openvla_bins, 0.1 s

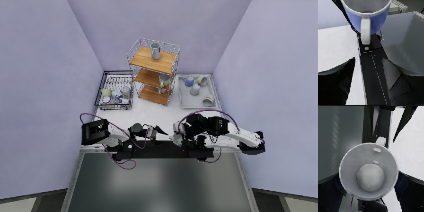R 132 204 717, -69 49 53, -10 -79 61, 85. L 45 217 779, 98 16 -15, -21 88 -43, 55. Camera 956, -1 -50 -87

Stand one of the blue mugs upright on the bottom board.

128 128 127 128 128 128 123 128 128 128 128 128 128 155
